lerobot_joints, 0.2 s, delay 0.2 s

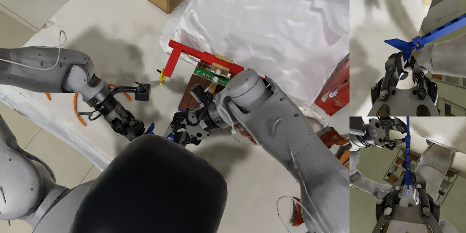R joints 33 -83 -42 -85 104 27 63, 264 79 228, -63 49 -61, -18 -85 -50, 16. L joints -12 -21 50 -107 -19 -44 -27, 235 169 99, -19 -85 -49, -54 -33 78, 17. Camera 122 -30 1221, 19 12 -97, 54 -84 0
{"right_j1.pos": 33.4, "right_j2.pos": -82.8, "right_j3.pos": -42.3, "right_j4.pos": -85.1, "right_j5.pos": 104.2, "right_j6.pos": 27.4, "right_j7.pos": 63.0, "right_grip.pos": 13, "left_j1.pos": -12.5, "left_j2.pos": -20.6, "left_j3.pos": 49.5, "left_j4.pos": -106.8, "left_j5.pos": -19.5, "left_j6.pos": -44.1, "left_j7.pos": -26.7, "left_grip.pos": 14}

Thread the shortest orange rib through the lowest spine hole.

{"right_j1.pos": 33.4, "right_j2.pos": -82.8, "right_j3.pos": -42.3, "right_j4.pos": -85.1, "right_j5.pos": 104.2, "right_j6.pos": 27.4, "right_j7.pos": 63.0, "right_grip.pos": 0, "left_j1.pos": -12.6, "left_j2.pos": -20.4, "left_j3.pos": 49.5, "left_j4.pos": -107.0, "left_j5.pos": -19.5, "left_j6.pos": -44.0, "left_j7.pos": -26.9, "left_grip.pos": 26}
